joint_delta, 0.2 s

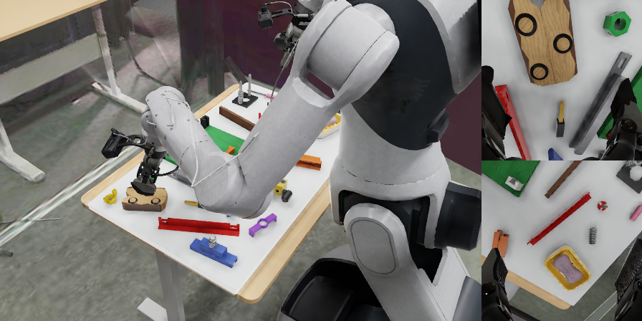R joints -72 -37 77 -127 -34 4 86, 369 -237 263, 35 24 -91, 57 -82 0, 109. L joints 59 -61 -56 -85 40 47 -61, 473 247 94, 33 0 -94, 37 -92 13, 102. Camera -219 846 883, 43 -64 -64, -83 -56 0

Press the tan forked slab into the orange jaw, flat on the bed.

R500500500500500500500499 L496479483547497495509501
